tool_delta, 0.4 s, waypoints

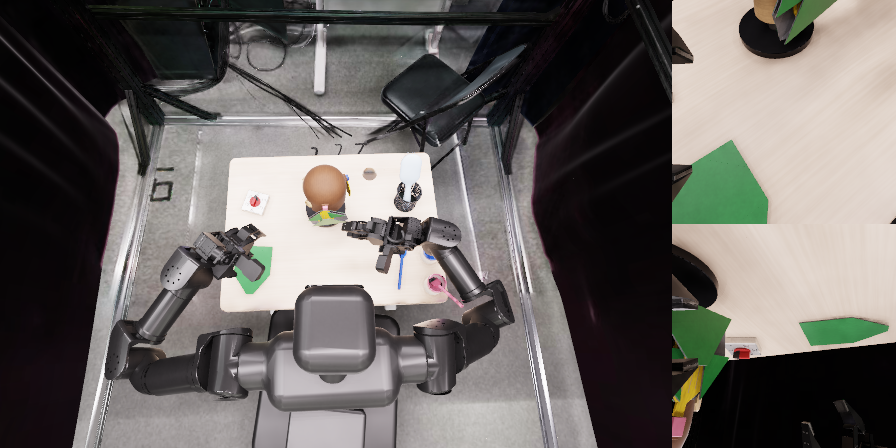R 51 1125 378, -88 43 21, -42 -90 11, 35. L -241 1096 323, 34 88 32, -55 47 -69, 72. Camera 1270, 1 94 33, 100 -1 0

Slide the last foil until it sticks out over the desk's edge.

R487512460501498500499 L459581539469478462501
